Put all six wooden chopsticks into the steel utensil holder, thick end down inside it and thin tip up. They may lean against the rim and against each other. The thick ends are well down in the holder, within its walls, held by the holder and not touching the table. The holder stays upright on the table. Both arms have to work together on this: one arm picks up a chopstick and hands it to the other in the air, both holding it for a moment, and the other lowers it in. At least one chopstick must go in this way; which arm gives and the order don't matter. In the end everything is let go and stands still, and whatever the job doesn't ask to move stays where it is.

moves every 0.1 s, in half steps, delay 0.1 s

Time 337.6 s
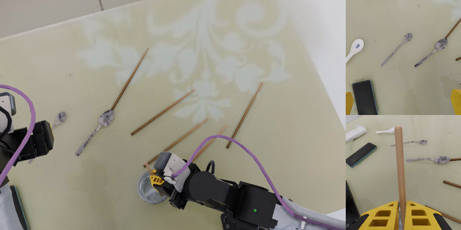C574 R487720274416546530541516590004 L417693292488590542597502523093

R491504504505502512497
R493500504506502510497
R493500502504502509497
R493502502504500507497
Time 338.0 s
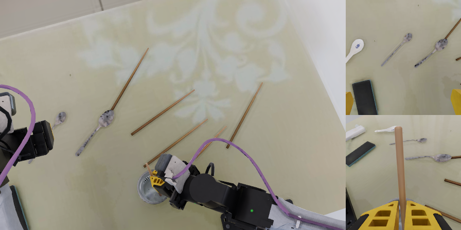C574 R487725274416544531541516590004 L417693292488590542597502523093

R493502502504500507497
R495502503503500505497
R496504501503500505497
R496502501
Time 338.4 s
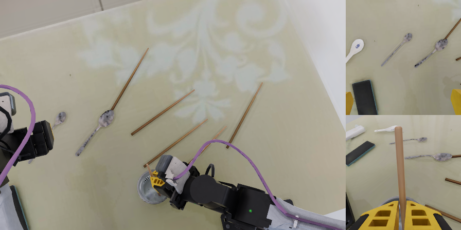C574 R487727274415543531541516590004 L417693292488590542597502523093

R496500501503500505521
R493494502503500505521
R493490502503500505515
R496492501
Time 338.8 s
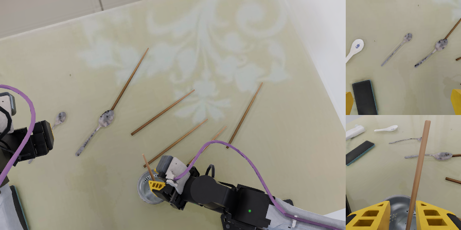C574 R486728274415542531541516590022 L417693292488590542597502523093

R496494501
R496496501
R498496501
hold
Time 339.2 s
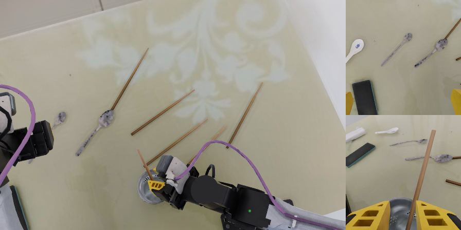C574 R486727274414541531541516590023 L417693292488590542597502523093

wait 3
R514496495
R528490489
R541488493496508493505 L525514509492506500460
R552494500492516483505 L551528518484512498460
